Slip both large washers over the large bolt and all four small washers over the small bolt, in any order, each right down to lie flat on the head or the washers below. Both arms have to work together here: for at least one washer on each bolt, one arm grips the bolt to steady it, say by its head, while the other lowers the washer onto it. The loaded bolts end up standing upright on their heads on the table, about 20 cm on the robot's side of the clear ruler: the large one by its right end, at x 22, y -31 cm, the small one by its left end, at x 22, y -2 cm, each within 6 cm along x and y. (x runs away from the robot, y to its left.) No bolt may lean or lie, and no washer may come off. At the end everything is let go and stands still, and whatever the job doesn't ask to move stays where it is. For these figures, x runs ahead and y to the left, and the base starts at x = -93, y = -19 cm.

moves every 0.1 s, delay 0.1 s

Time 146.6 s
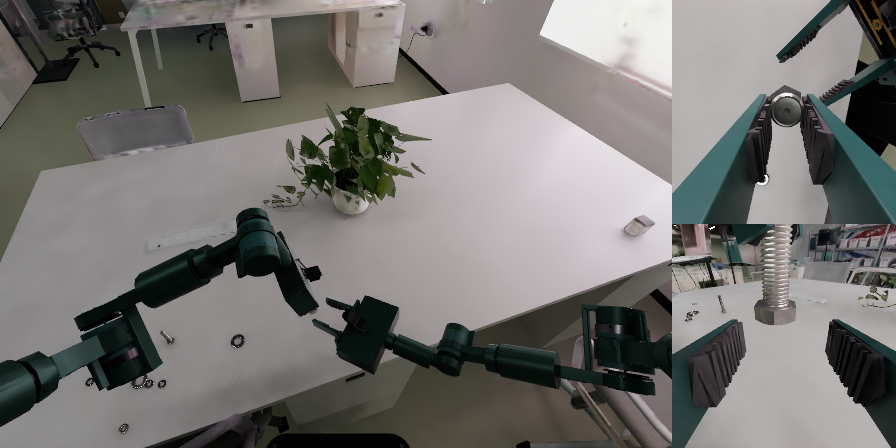C548 R492685340413516546547500588056e614631289 L487670341522597509542499409020e413619303 E500548

R488503504500500501500
R491489504501500503500
R495491502501500502460
R498496501500500500460
R500499501500500500460
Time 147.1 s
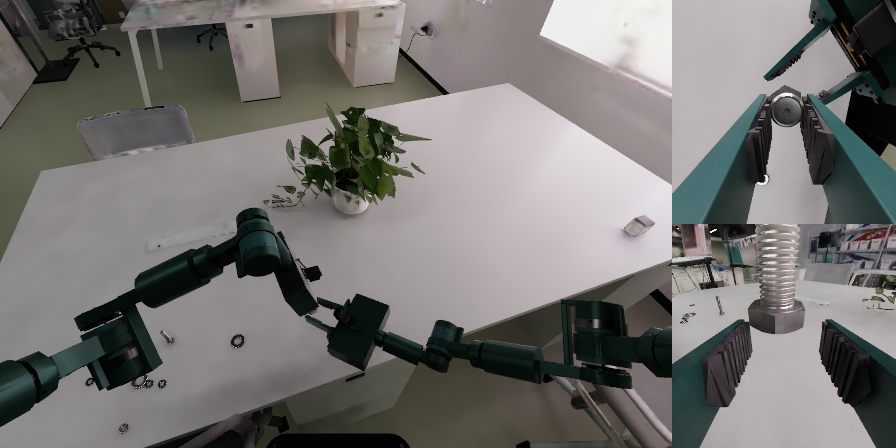C548 R488685342412515546547500589041e607630291 L487670341522597509542499409020e413619303 E500548

R500500500500500500464
R499500500500500500469
R500500500500500500469
R500500500500500500469
L500499500500501500521
L499499500500501500521
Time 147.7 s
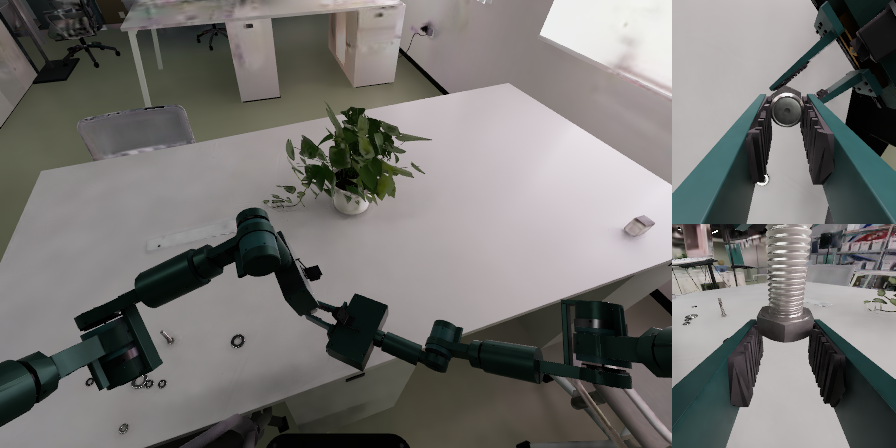C548 R487684342412514546546500589031e607630291 L487670341522597510542500409021e413619303 E500548

L489497496500500500516
L479496491500500500505
L465503489500500500514
L455508488500500500514
L449522491500499501507
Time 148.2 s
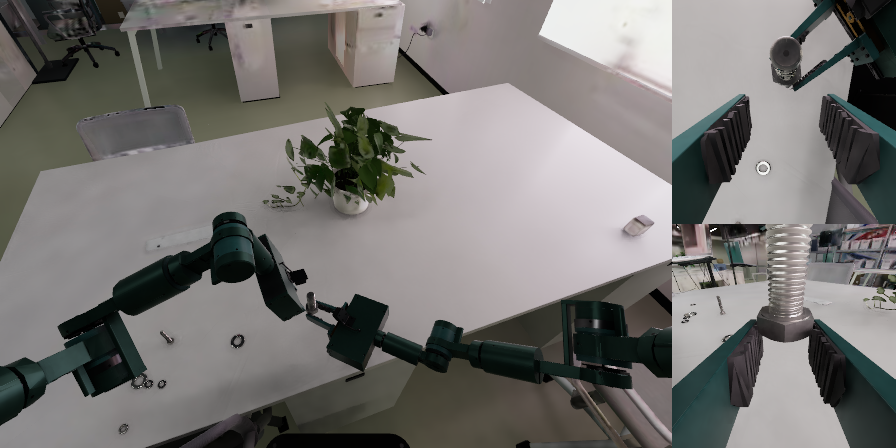C548 R488685342412515546546500589031e607630291 L478669337523597510541499409050e404622300 E500548

L449532495
L449537496
L450537497
L450538497500499500500
L450537497
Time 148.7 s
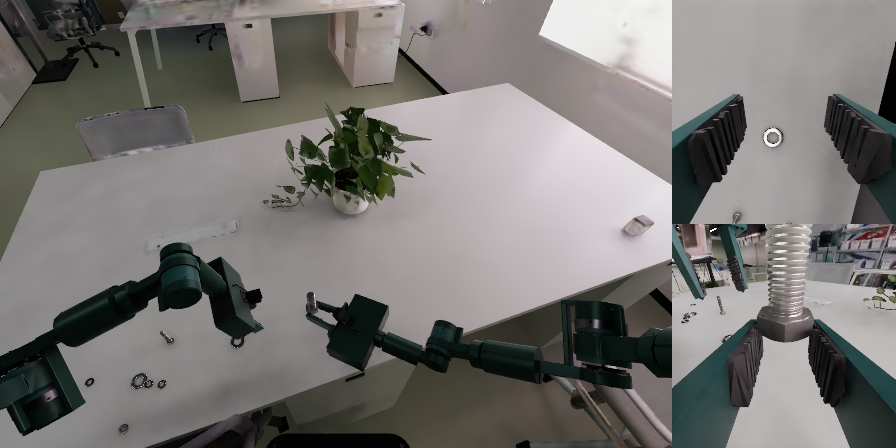C548 R488685342412515546546500589031e607630291 L452686335522597510542500409054e381629288 E500548

L457538497499499500500
L465540497e480504476
L481534498e494506482
L493529498
L499515500
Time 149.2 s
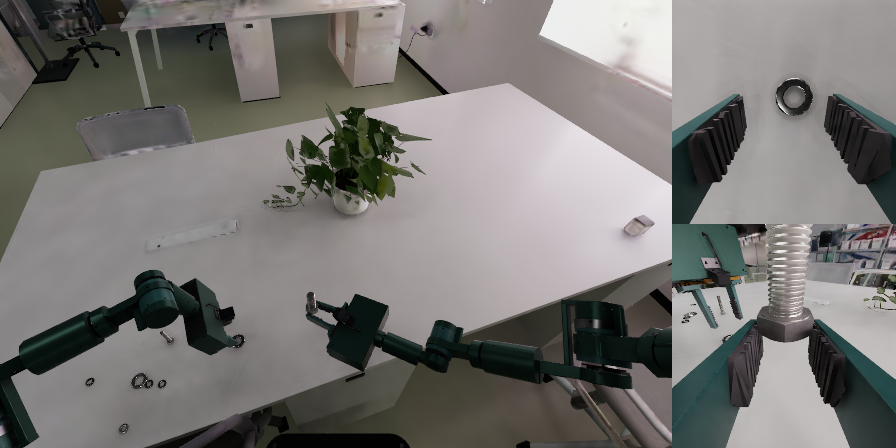C548 R488685342412515546546500589031e607630291 L435705334522597510544499410054e369631277 E500548

L500504500
hold
hold
L501501498500500500490
L502502497501500501490
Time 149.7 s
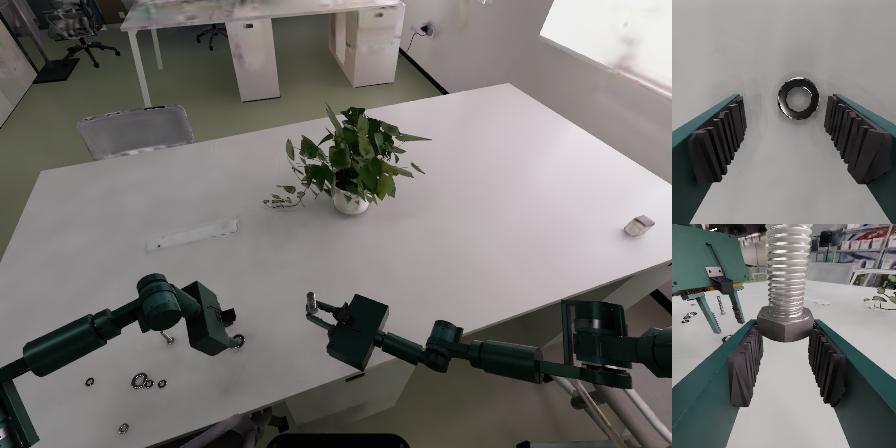C548 R488685342412515546546500589031e607630291 L434707335522597510544499410051e369631277 E500548

L502503497501500500495
L502503497
L502503497
L502504497
L501502498
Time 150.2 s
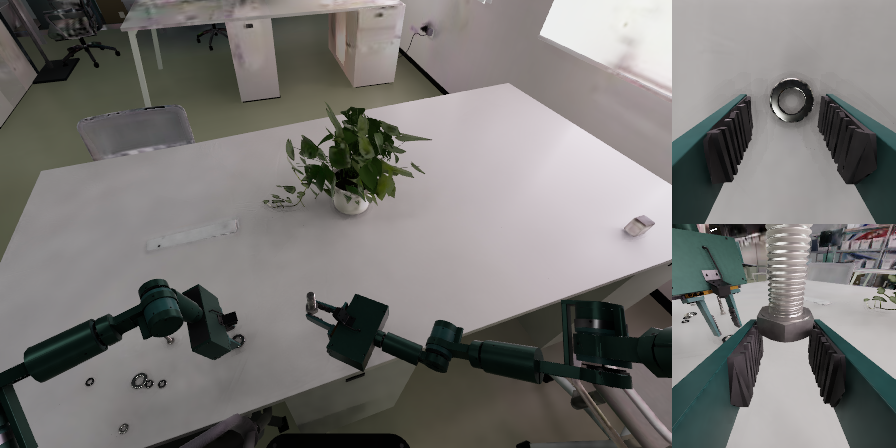C548 R488685342412515546546500589031e607630291 L436708333522597511543500410045e370632275 E500548

L501502499
L501504498
L501503498
L500503499
L500504500
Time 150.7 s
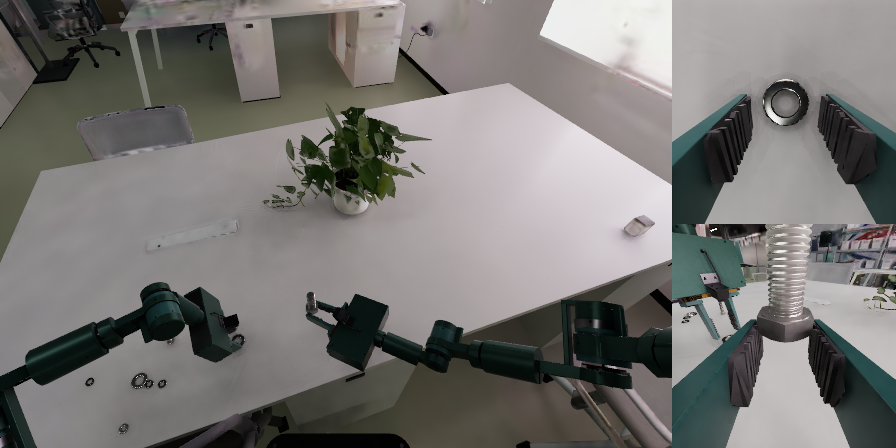C548 R488685342412515546546500589031e607630291 L436709332522597511543500410045e370632275 E500548

L500504500
L500504500
L500504500
L500504500
L501503500
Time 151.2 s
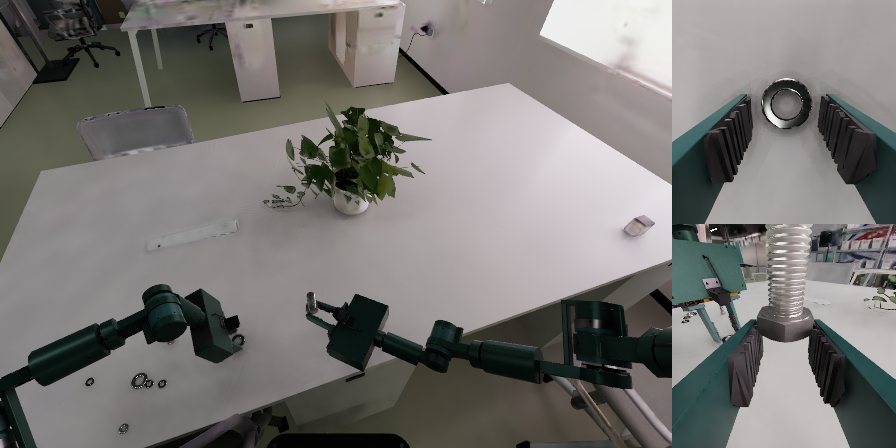C548 R488685342412515546546500589031e607630291 L436711332522597511544500410045e370633274 E500548

L500503500
L500504500
L500504500
L500503500
L500500500
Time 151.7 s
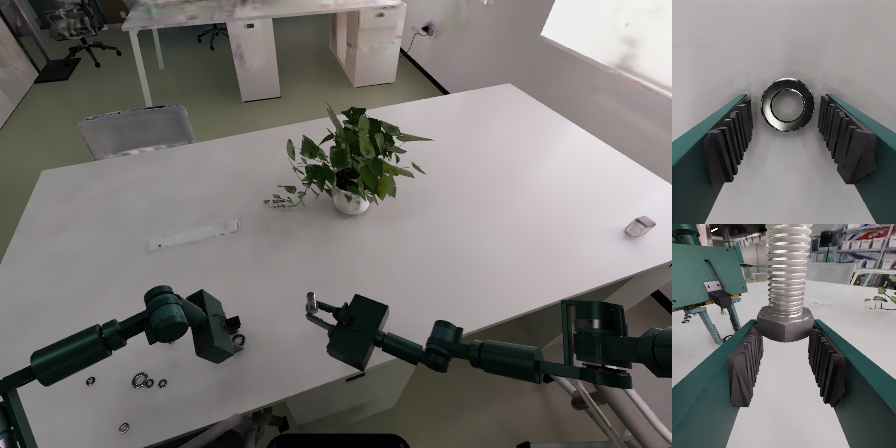C548 R487685342412515546546500589031e607630291 L436713333523597511543500410045e371633274 E500548

L500500500
L500500500
L500499499
L499499499
hold
L500500500500500500486
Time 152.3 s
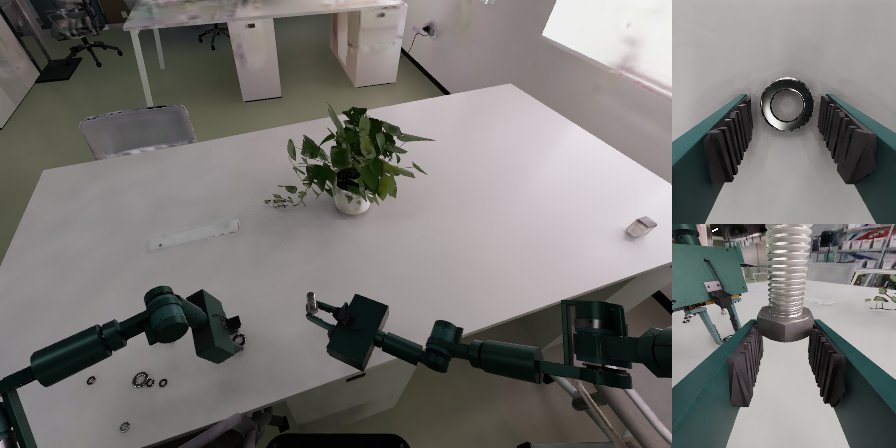C548 R488685342412515546546500589031e607630291 L437713333523597512543501410045e371633274 E500548

L500501500500500500486
L500501500500500500493
L500500500500500500495
L500500500500500500495
L500500500500500500495
L501488500500500500504
L502476501
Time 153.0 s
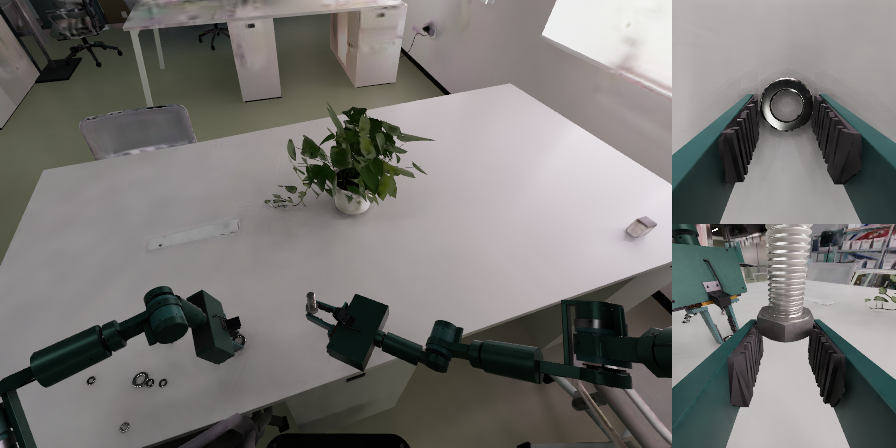C548 R488685342412515546546500589031e607630291 L437712332523597511543500410036e371633275 E500548

L511464503501503499500
L520456504501505498500
L531453507501506496500
L538454508501507496500
L542453508501508496500
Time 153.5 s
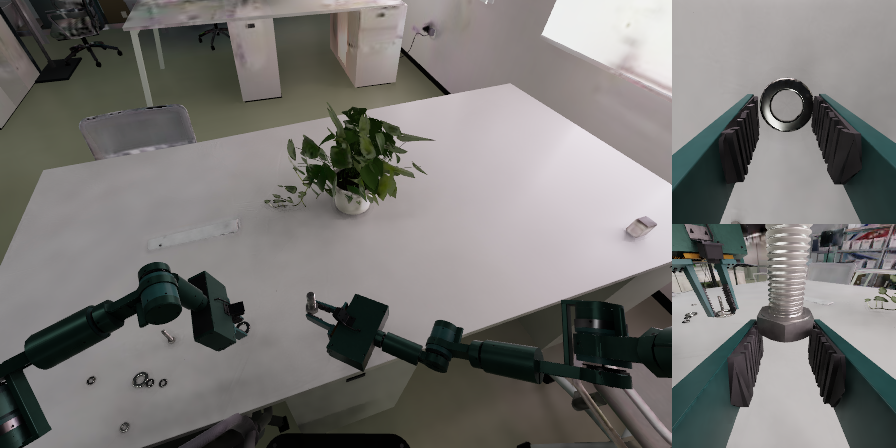C548 R488685342412515546546500589031e607630291 L446692334526596510537500407036e374630282 E500548

L542453509502508495500
L542453509502508495500
L542452508501508496500
L544454508501508496500
L546456508502508495500e538485525
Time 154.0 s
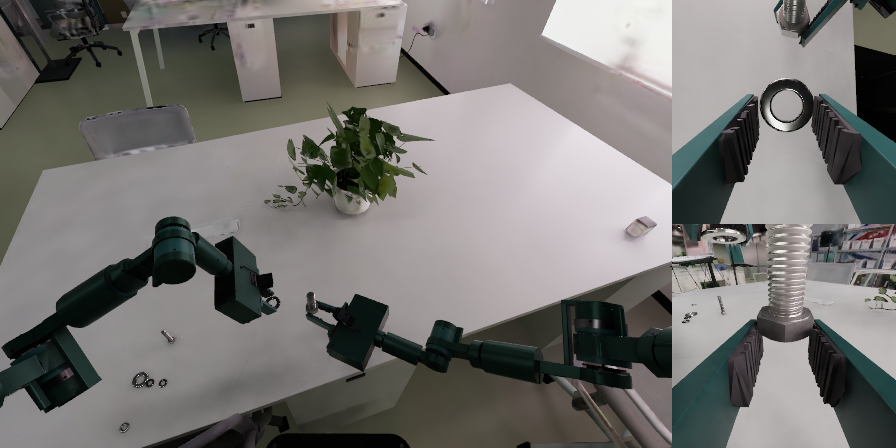C548 R488685342412515546546500589031e607630291 L465669338534594508525500403036e386626296 E500548

L546478508501505497500e539490515
L545498508
L529511504
L514516502
L504512500
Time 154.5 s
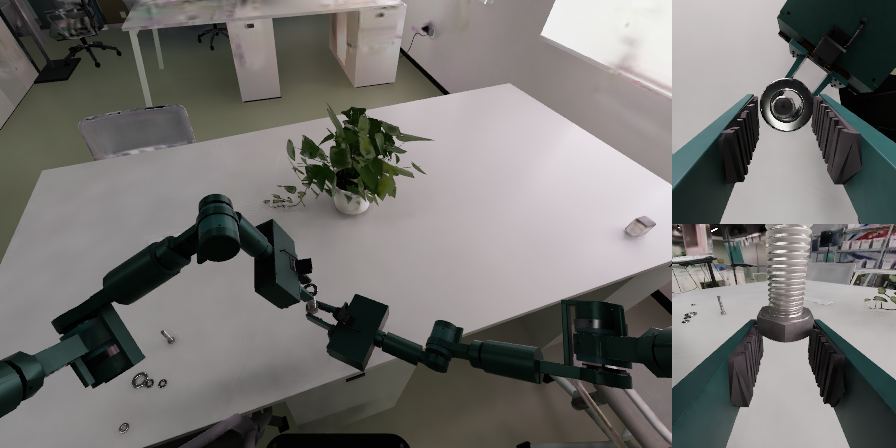C548 R488685342412515546546500589031e607630291 L487662341539592507518500402036e404621303 E500548

L501503500
hold
hold
L498503500
L497506501
L498507501
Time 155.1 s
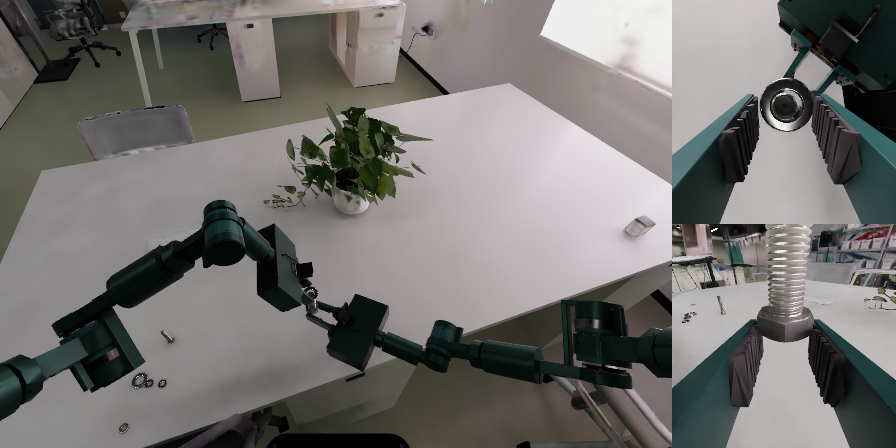C548 R488685342412515546546500589031e607630291 L487665341539592506518499402036e404621302 E500548

L499507500
L502506500
L504505499
L504505499
L503505500
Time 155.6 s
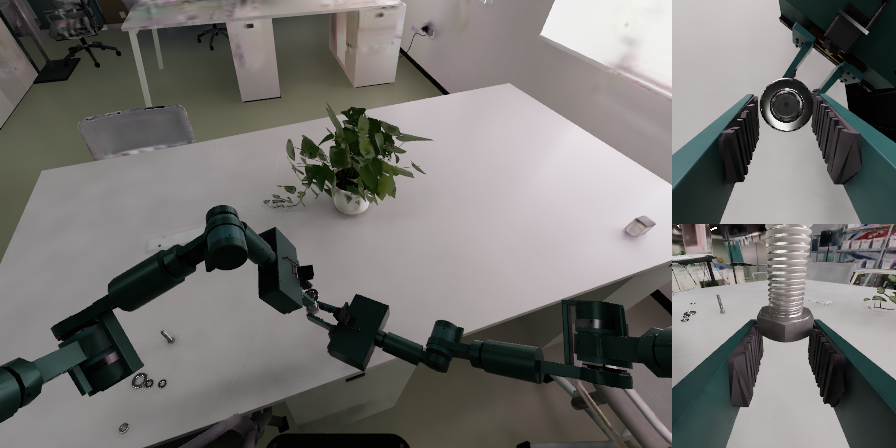C548 R488686342412515546546499589031e607630291 L488667342539592507518500402036e404622301 E500548

L502505501
L501505501
L499507501
L497508501
L498505500
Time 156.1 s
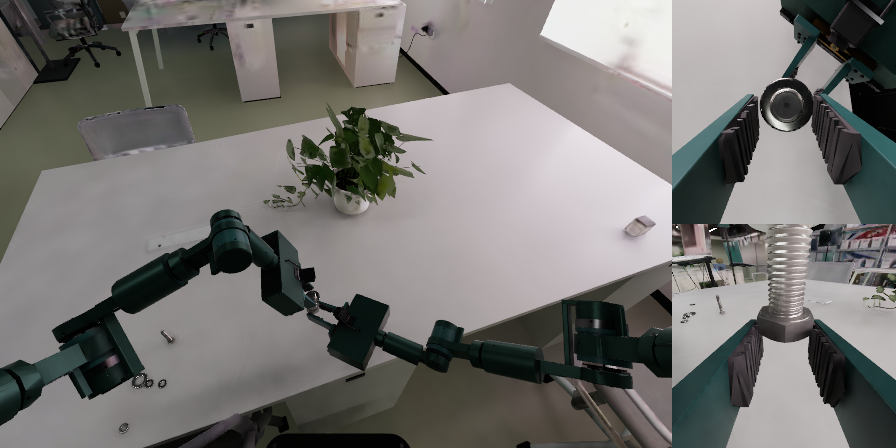C548 R488686342413515546547500588031e607630291 L488670342539592507518500402036e404623300 E500548

L499506500
L499509500
L499506500
L500506500
L500508500
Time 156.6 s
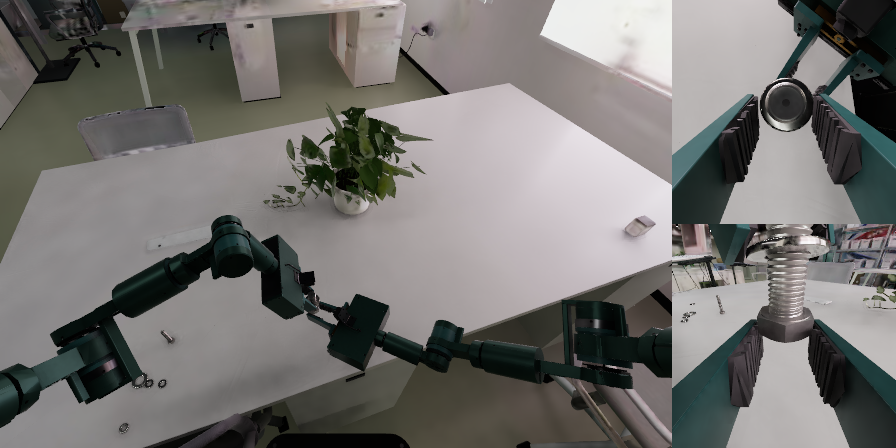C548 R488686342413515546547500588031e607630291 L488673342539592506518499402036e403624299 E500548

L500506500
L500504500500500500518
L500504500500500500518
L499503500500500500512
L500501500
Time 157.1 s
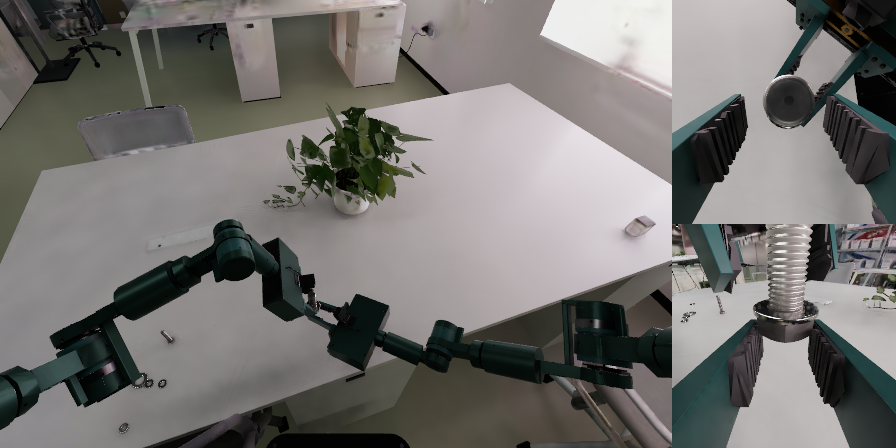C548 R488686342413515546547500588031e607630291 L488676342539592506518499402053e403624298 E500548

hold
hold
L488497498
L477495496
L462497493
L453499490500499501500
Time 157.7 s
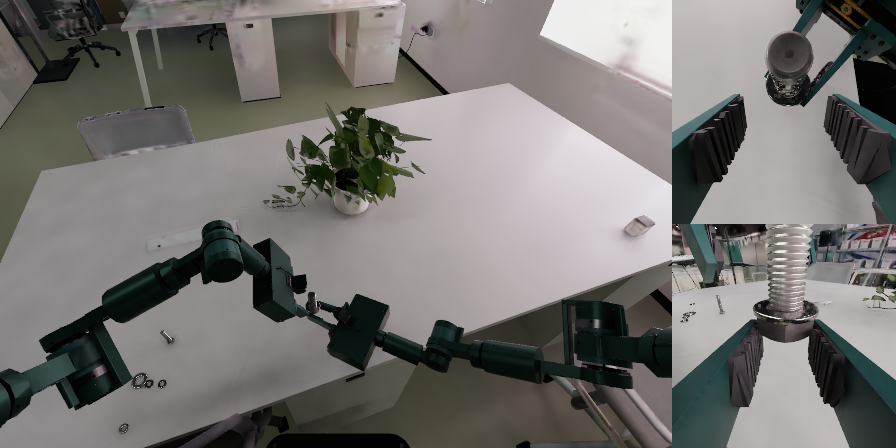C548 R488686342413515546547500588031e607630291 L481675341539592507517500402053e397626296 E500548

L446507486500497502500
L443513483499497503500
L441516481499497503500
L442516482499497503500
L442517481499497503500
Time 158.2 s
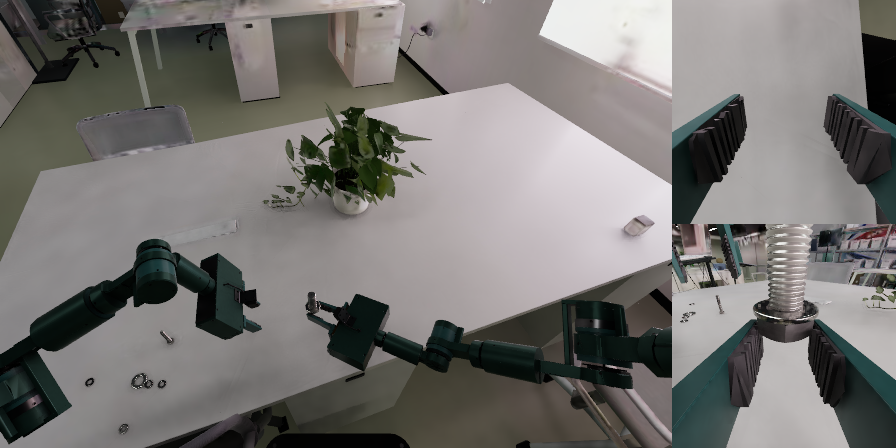C548 R488685342413515546547500588031e607630291 L453680332535593507522500402053e375629285 E500548

L443515481499496503500
L442516481499496503500e460496463
L442516481499497503500
L443516480499497503500
L443516481499497502500
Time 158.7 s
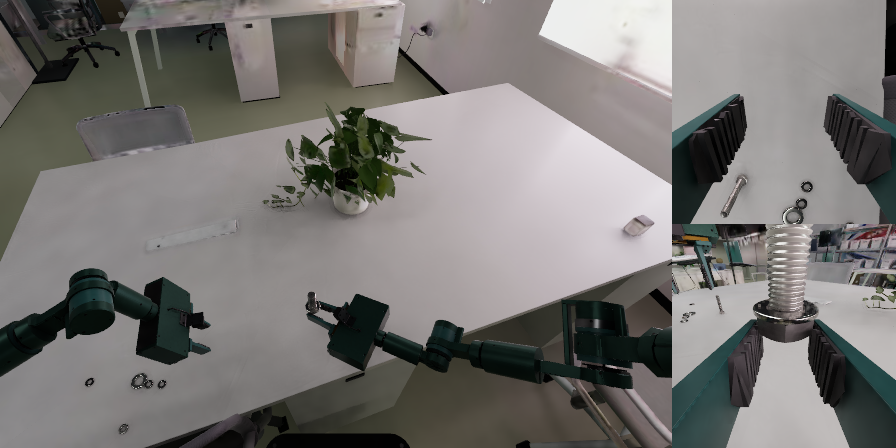C548 R488685342413515546547500588031e607630291 L423688323530595508527500404053e353626267 E500548

L442516481499497502500
L442515480499496503500
L443515480499496503500
L443516480499497503500
L449520482499497503500
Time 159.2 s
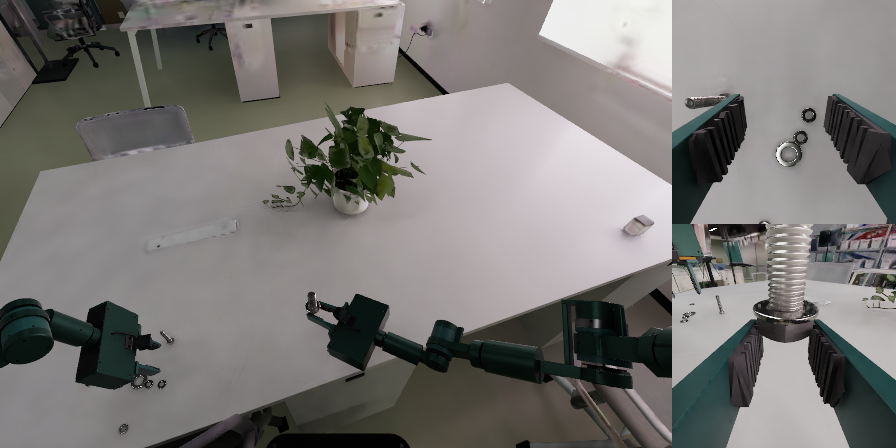C548 R488685342413515546547500588031e607630291 L394696313526596509533500406053e336616250 E500548

L456524485499497503500
L475527491
L491527496
L499515499
L501504500
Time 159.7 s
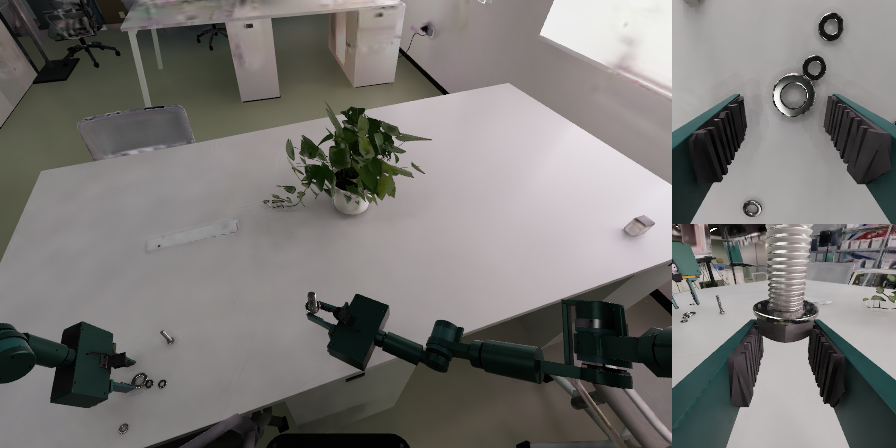C548 R488685342413515546547500588031e607630291 L379708308522597509536500407053e331612243 E500548

hold
hold
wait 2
L502504499500500499490
L503507498500500499490
L502505498500500500495
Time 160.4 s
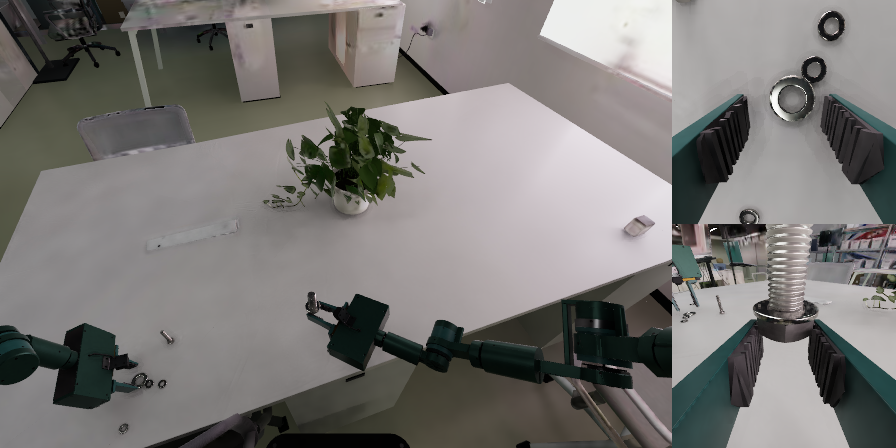C548 R488685342413515546547500588031e607630291 L379709308523597509536500407047e332612243 E500548

L502505500
L502506501
L501506501
L500505501
L500504500
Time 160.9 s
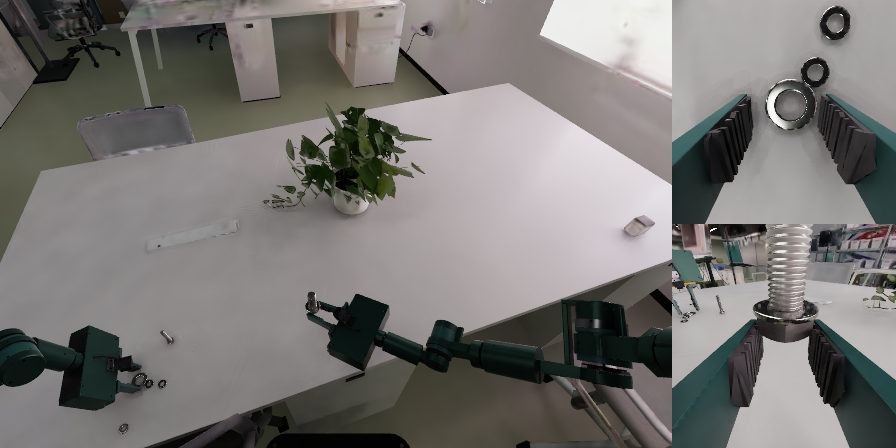C548 R488685342413515546547500588031e607630291 L380712308523597509536500407044e333614243 E500548

L501503500
L500502500500500500486
L500501500500500500486
L500501500500500500493
L500500500500500500495
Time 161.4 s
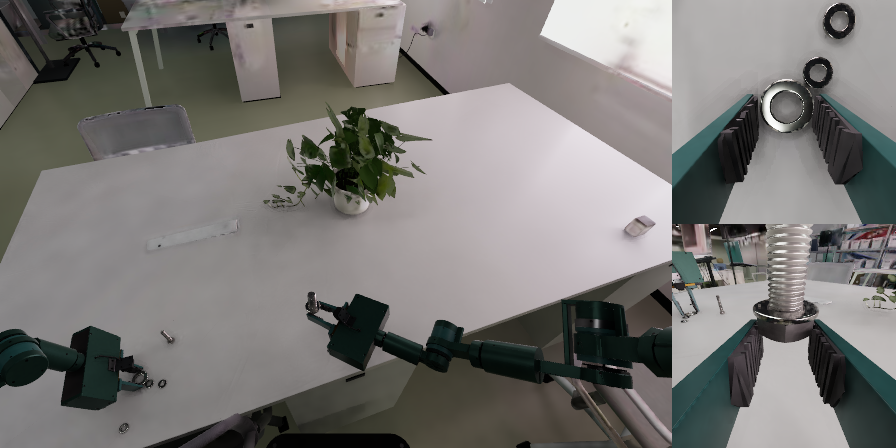C548 R488685342413515546547500588031e607630291 L380713309523597509536500407036e334614243 E500548

L500500499499500500495
L500501499499500500495
L500500500500500500505
hold
hold
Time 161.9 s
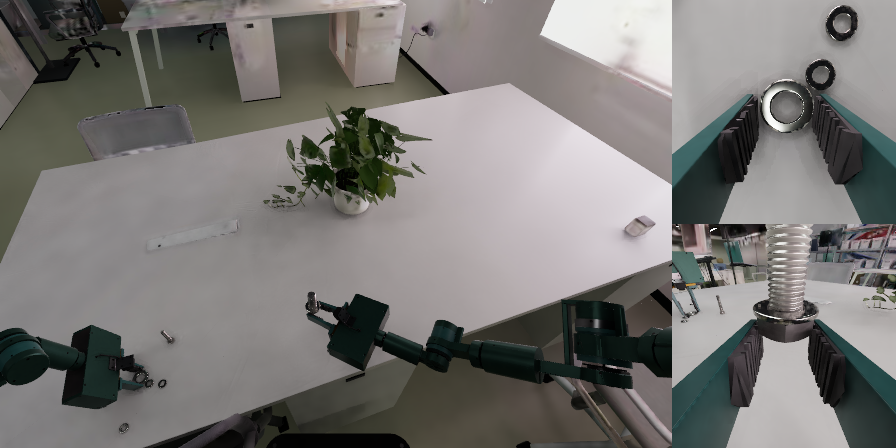C548 R488685342413515546547500588031e607630291 L380713309523597509536500407036e334614243 E500548

hold
L501489501
L502477501
L515469505500501499500
L526466509501502499500
L541468515501503498500
L549473517501503498500
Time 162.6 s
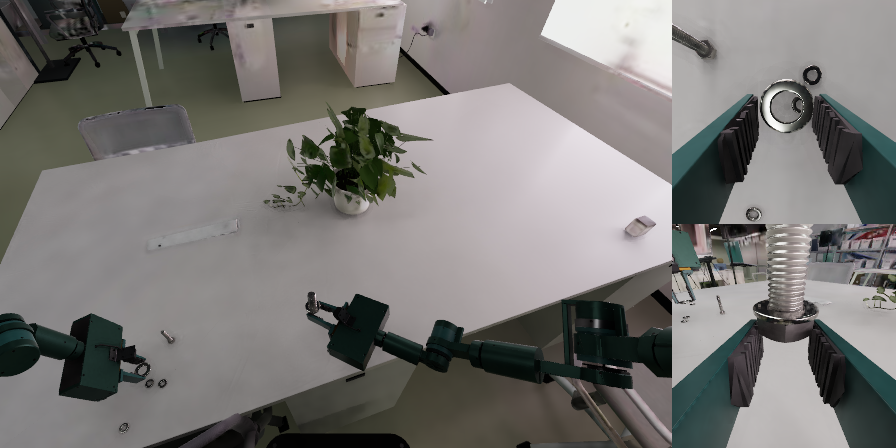C548 R488685342413515546547500589031e607630291 L388700311524597508534499406036e334614247 E500548

L554474519502503497500
L553475518501503498500
L554474519501503498500
L555473520501503497500
L554474519501503497500
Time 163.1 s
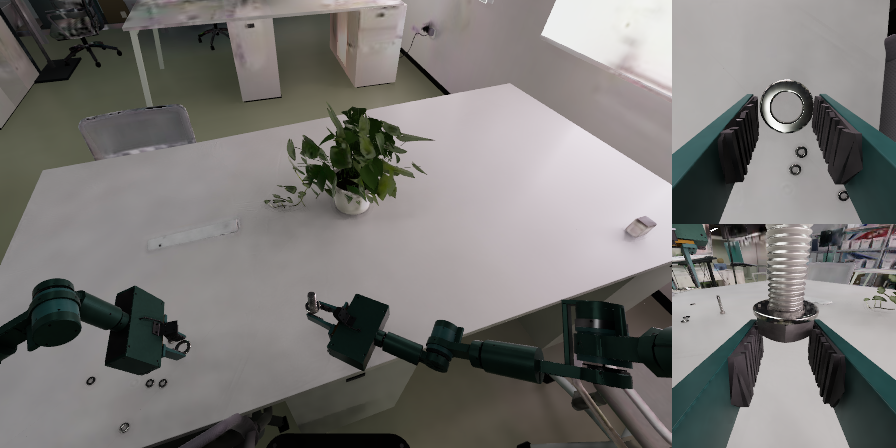C548 R488685342413515546547500588031e607630291 L416686320529595508529499404036e347623263 E500548

L554474518502503497500
L555474518502504497500
L555474519501504497500
L554473519501503497500
L554473518501503498500
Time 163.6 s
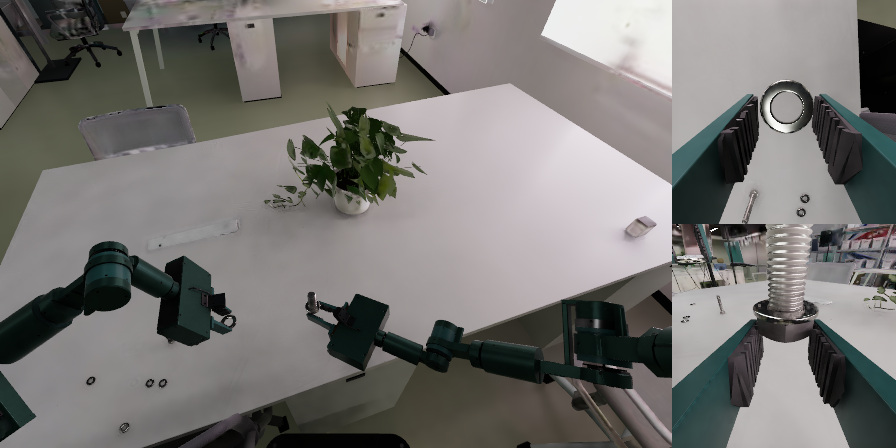C548 R488685342413515546547500588031e607630291 L444673329534594508524500403036e368628283 E500548

L554473518501503498500
L555473517501503497500e550493529
L555476517501503497500e549490525
L556478516501503497500
L551491513
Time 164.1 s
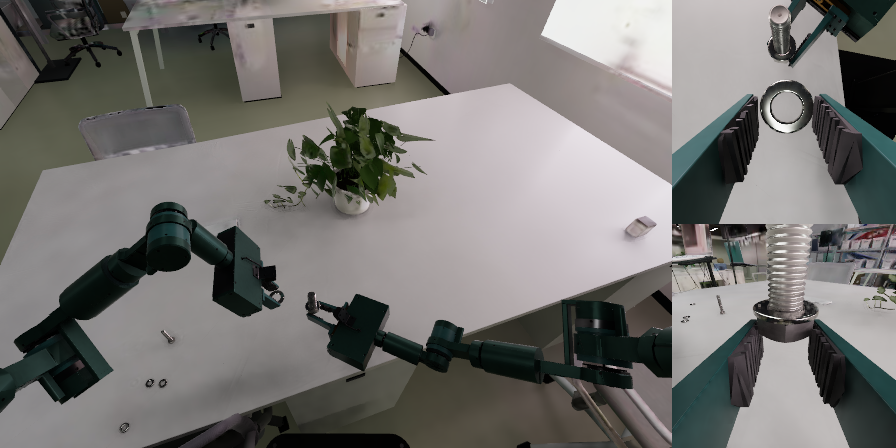C548 R488685342413515546547500588031e607630291 L472660338538592507518500402036e392624298 E500548

L546503510
L527513505
L513516502
L504511500
L501503500
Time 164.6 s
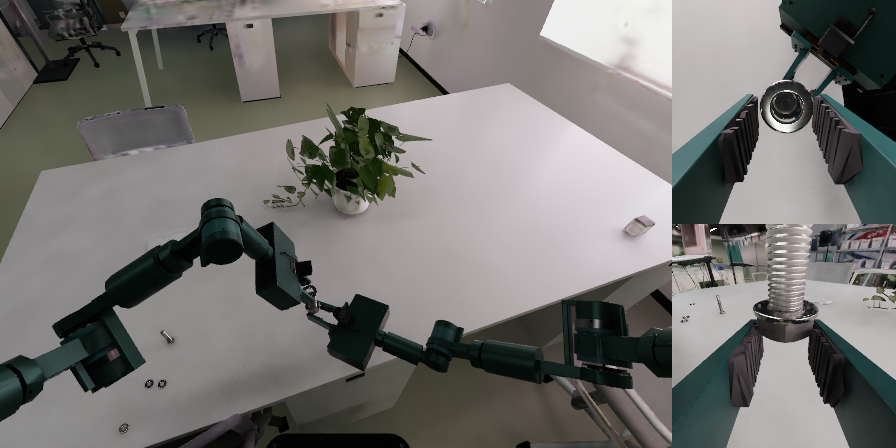C548 R488685342413515546547500588031e607630291 L487664341539592507518500402036e404622302 E500548

hold
hold
L501503501
L501505501
L501506501
L501507500
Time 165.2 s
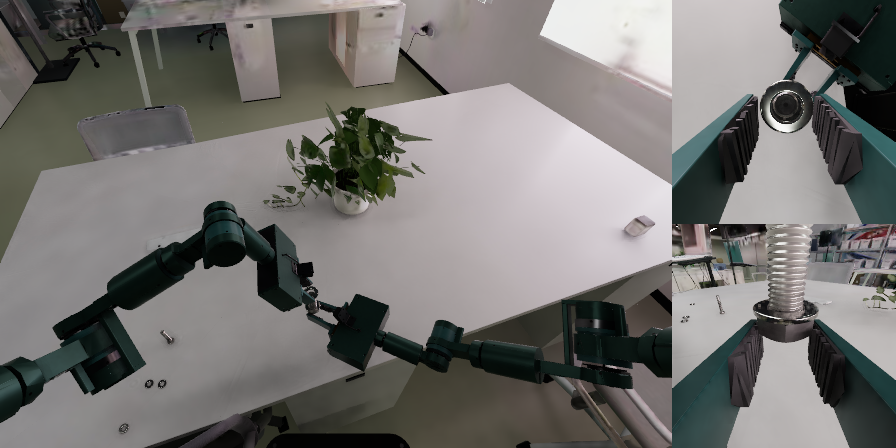C548 R488685342413515546547500588031e607630291 L488665342539592507518500402036e404622301 E500548

L502507500
L502506500
L502505500
L503505500
L503505500
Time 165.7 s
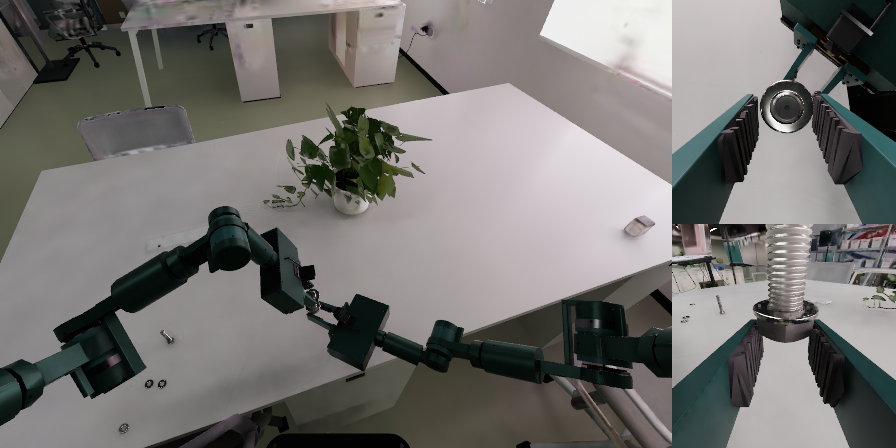C548 R488686342413515546547500588031e607630291 L488668342539592507518500402036e405623300 E500548

L502505501
L499507501
L497508501
L498505500
L499506500
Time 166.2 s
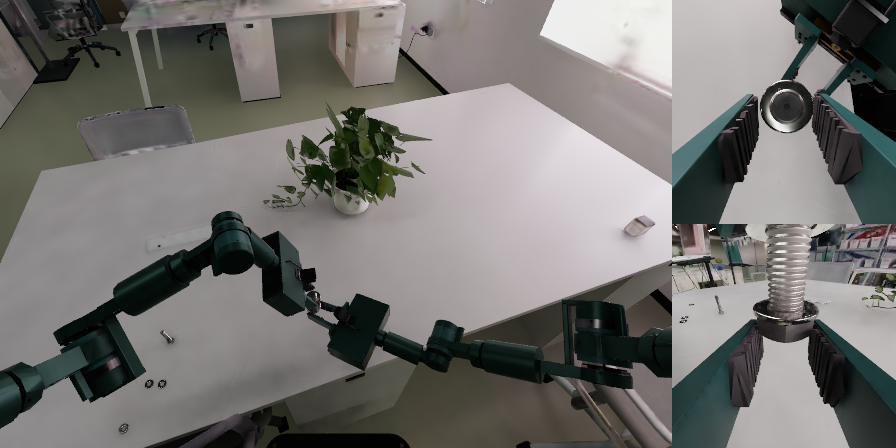C548 R488686342413515546547500588031e607630291 L489671342539592507518500402036e405623299 E500548

L500509501
L499510500
L500509500
L500506500
L500504500500500500518
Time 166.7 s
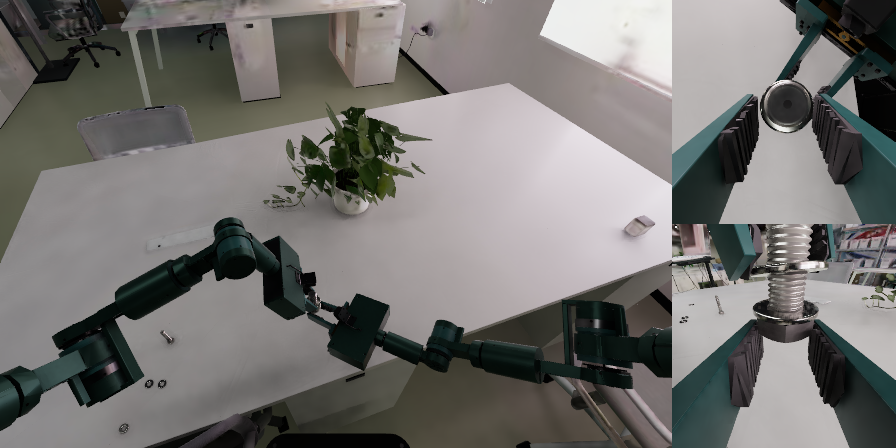C548 R488686342413515546547500588031e607630291 L488675342539592507518500402036e404624298 E500548

L500504500500500500518
L500503500500500500511
hold
hold
hold
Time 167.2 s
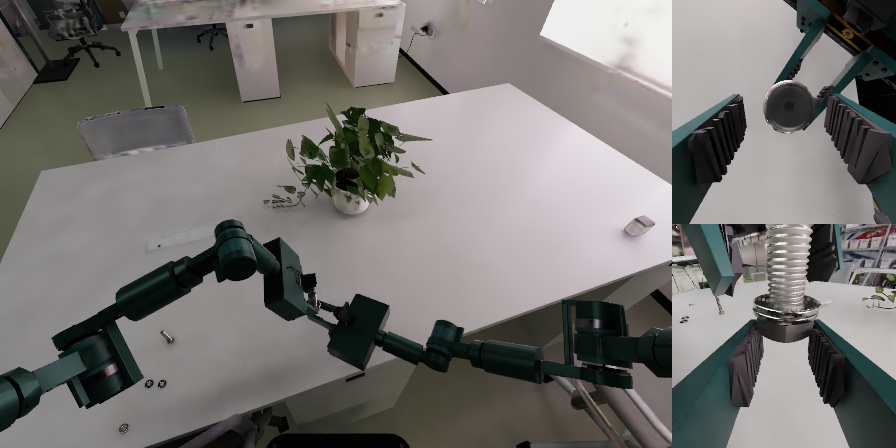C548 R488685342413515546547500588031e607630291 L489676342539592507518500402054e404624298 E500548

L500496500
L500492500
L501491500
L501491501
L500494500500500500460
L500497500500500500460
L500500500500500500460
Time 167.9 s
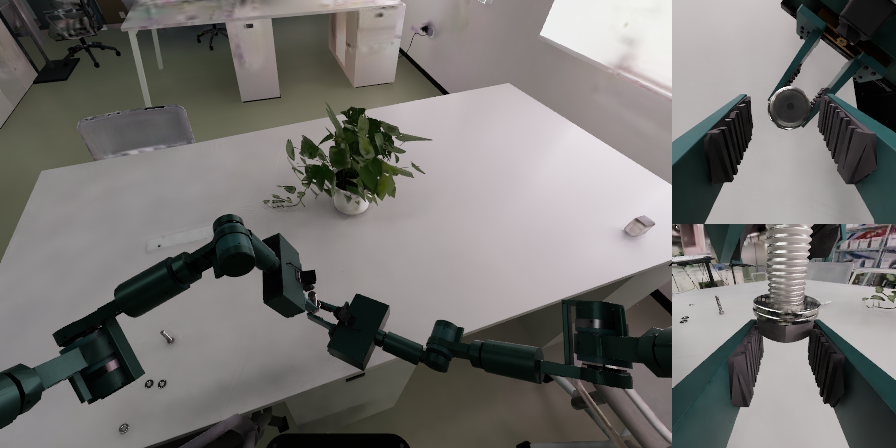C548 R488685342413515546547500588031e607630291 L488673343539592507517501402039e405624299 E500548

L500500500500500500466
L500500500500500500478
L500500500500500500481
L500500500500500500481
R501501500500500500526 L500500500500500500481
R501501499500500500525
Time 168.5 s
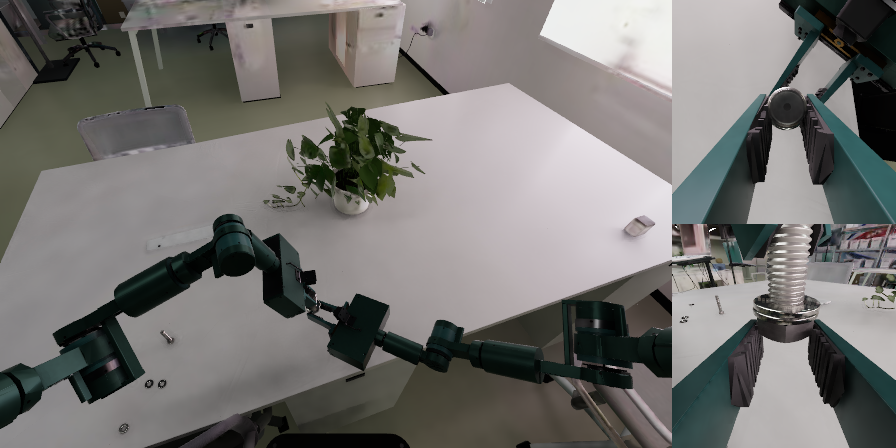C548 R488685342413515546547500588031e607630291 L489673342539592507518500402020e405624299 E500548

R506495496500500500507 L491495505
R513491494 L481490510
R518490492500500500494 L468491519500495500490
R521490492 L459494527500491500490
R519490492 L454508531500484500490
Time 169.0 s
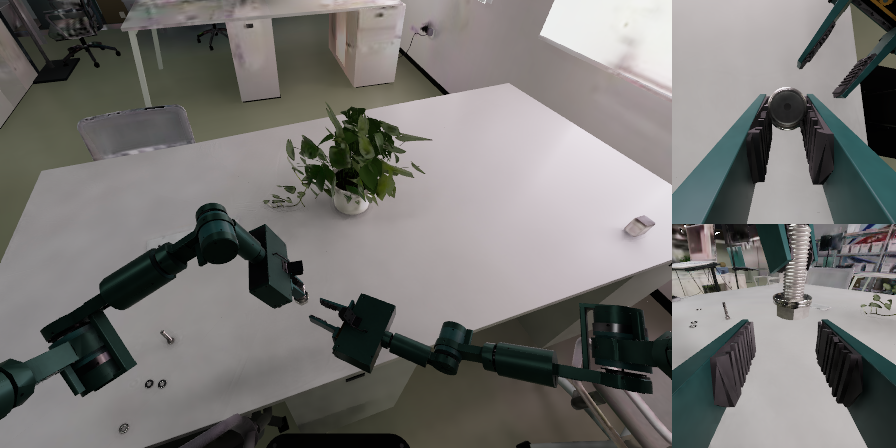C548 R491680339412514546546500589042e614631289 L482670346539592508519500402020e400623301 E500548

R518492493 L452519533500477500490
R511496496 L452525533500476500490
R504500499 L452526533500477501490
L453525533500476501490
L454524533500476500490
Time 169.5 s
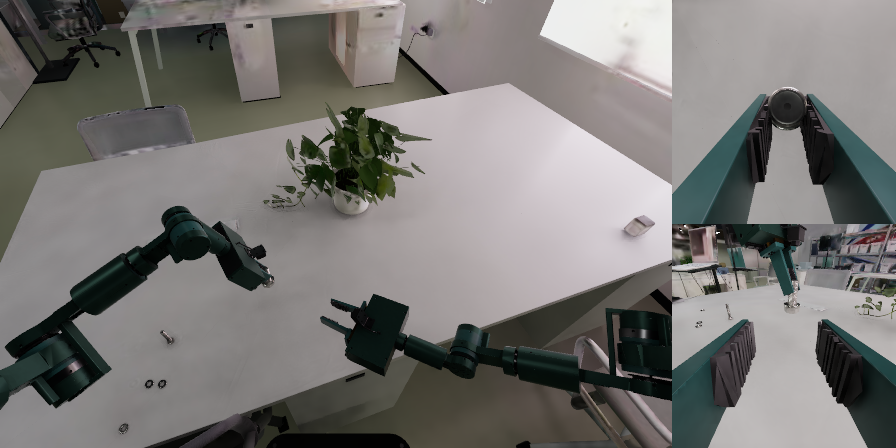C548 R497676337412514546546500589042e624631287 L454680365532592523559500419020e387626296 E500548

L454525533500477500490
L453525533500476500490
L465530525500482500490
L476535517501488500490
L489529508501494500490
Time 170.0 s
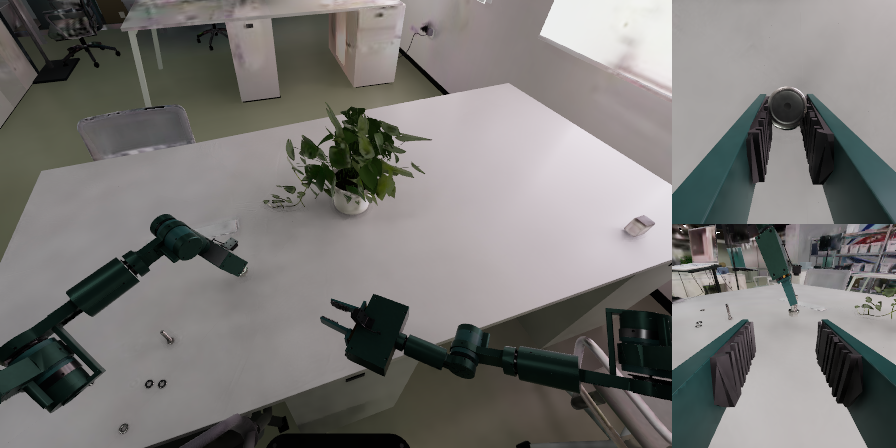C548 R498677337412514546546499589042e624631287 L432695381520592533585500448020e384627294 E500548

L498522503
L500512501
L501503500
hold
hold
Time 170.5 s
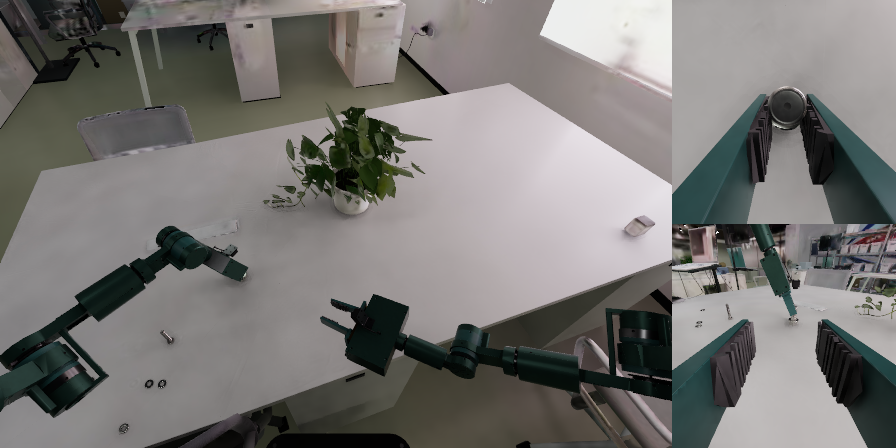C548 R498677337412514546546499589042e624631287 L430703382519592534587500451020e386628293 E500548

L500502500
L500503500
L500504501
L500504501
L500504499
L500500500
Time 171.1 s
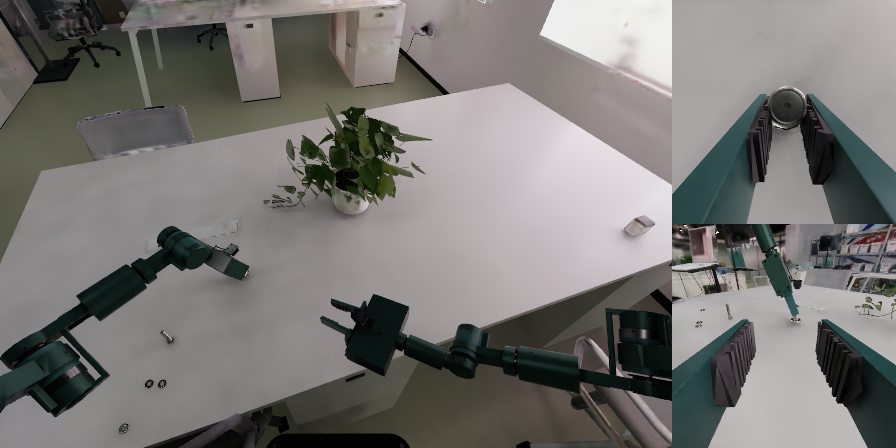C548 R498677337412514546546499589042e624631287 L431703384520591536587500451020e386627293 E500548

L500500500
hold
hold
L500500499500500500521
L500500499500500500521
L499501499500500500516
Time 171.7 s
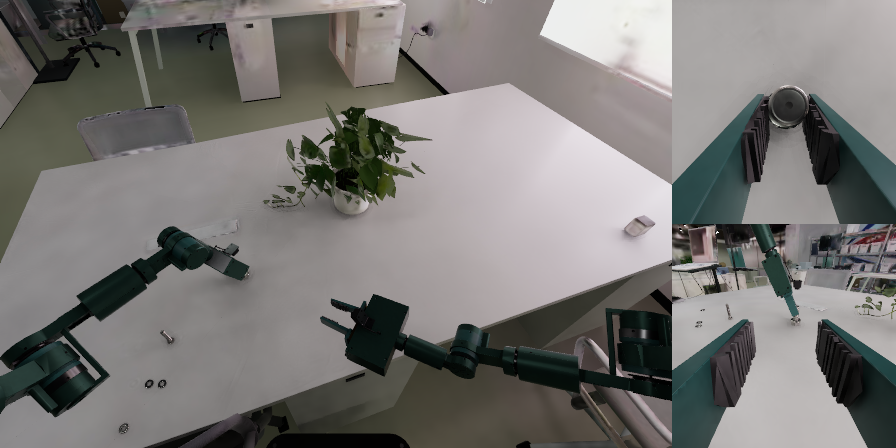C548 R498677337412514546546499589042e624631287 L430703383520591535587500451029e386628293 E500548

L500500501500500500505
hold
hold
hold
L500487500
L500474500
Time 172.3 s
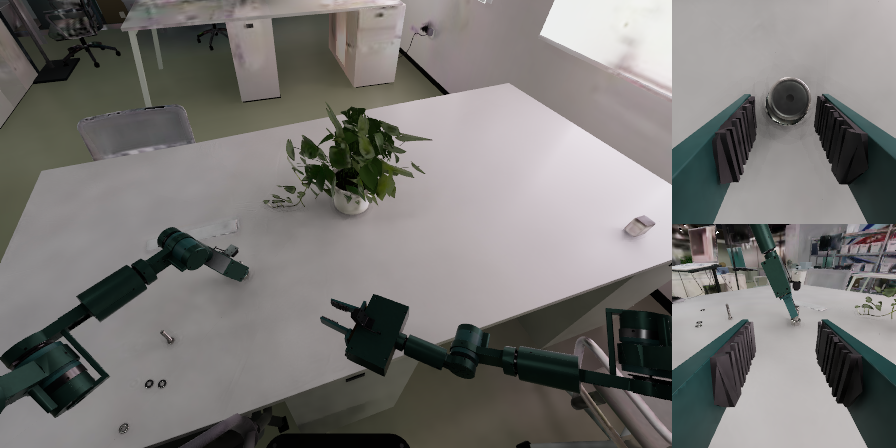C548 R498677337412514546546499589042e624631287 L430704383519592535587500451040e386628293 E500548

L496461497500501500490
L492451493499501500490
L476468475498508501495
L462488459498515503500
L452502451496515504500
